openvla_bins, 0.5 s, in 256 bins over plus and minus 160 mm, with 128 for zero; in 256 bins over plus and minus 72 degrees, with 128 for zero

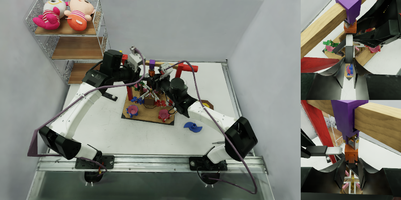R 8 -120 851, -61 -68 41, 79 -51 33, 26. L -59 -104 793, 66 -19 73, 61 70 -37, 17. Camera 953, 3 -51 -86

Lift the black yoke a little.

128 128 128 128 128 128 0 128 128 128 128 128 128 0
